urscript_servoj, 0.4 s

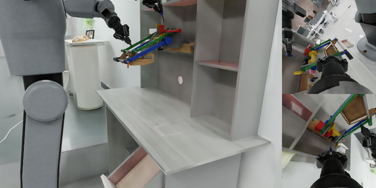R joints 45 59 -68 115 -62 27 -45, 547 84 500, 73 49 -48, -64 73 -23, 12. L joints -41 -6 84 -116 -26 -16 47, 411 140 345, 22 -76 -61, -70 32 -64, 0. Camera 25 -881 410, 38 88 -28, 92 -40 0
servoj([0.7925, 1.0211, -1.1840, 2.0115, -1.0823, 0.4714, -0.7769]) # right
rq_move(224) # right
servoj([-0.7153, -0.0984, 1.4674, -2.0273, -0.4502, -0.2845, 0.8186]) # left
rq_move(255) # left

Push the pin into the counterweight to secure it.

servoj([0.7643, 1.0500, -1.2140, 1.9754, -1.1546, 0.4681, -0.7329]) # right
rq_move(255) # right
